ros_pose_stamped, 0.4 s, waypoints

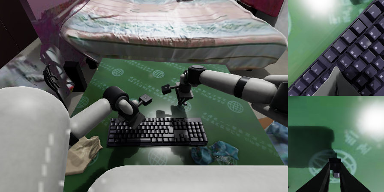R 563 -145 27, 0 -1 -100, 100 1 0, 14. L 427 82 37, 27 -23 -94, -70 -72 -2, 0. Base. Camera 65 58 582, 70 -1 -72, 0 -100 1
right_pose: {position: {x: 0.5630, y: -0.1446, z: 0.0271}, orientation: {x: 0.703, y: 0.712, z: -0.004, w: 0.001}}
right_gripper: {position: 0.0139}
left_pose: {position: {x: 0.4266, y: 0.0818, z: 0.0370}, orientation: {x: 0.910, y: -0.373, z: 0.170, w: 0.058}}
left_gripper: {position: 0.0000}
base: {forward: 0.0000, left: 0.0000, turn_left: 0.000}

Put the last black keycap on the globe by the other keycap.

right_pose: {position: {x: 0.5618, y: -0.1451, z: 0.0176}, orientation: {x: 0.703, y: 0.711, z: -0.006, w: -0.001}}
right_gripper: {position: 0.0270}
left_pose: {position: {x: 0.4191, y: 0.0837, z: 0.0281}, orientation: {x: 0.913, y: -0.371, z: 0.158, w: 0.058}}
base: {forward: -0.0001, left: -0.0001, turn_left: -0.001}
